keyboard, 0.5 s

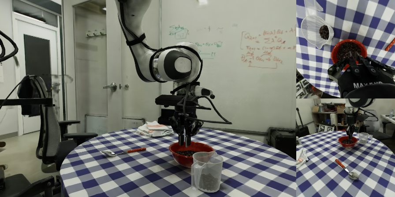R 130 212 624, -1 100 0, -76 -1 65, 18. Camera 294, 0 8 100, 100 0 0

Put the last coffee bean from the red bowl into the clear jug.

> a2 f7 s2 x1
